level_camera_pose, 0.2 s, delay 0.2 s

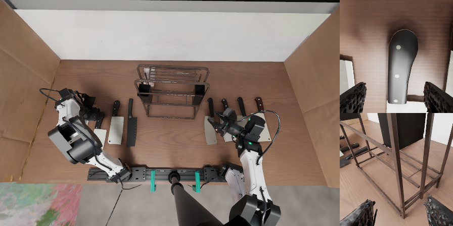R 219 700 269, -73 26 64, 66 2 75, 45. L -415 825 314, 1 99 17, 100 -1 -4, 58. Camera 895, 1 93 38, 100 -1 0
R555675317427526564566502575045 L396706328501599517600499496058

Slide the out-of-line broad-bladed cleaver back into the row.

R555675317427526563566502575046 L397713325503599516599499489058
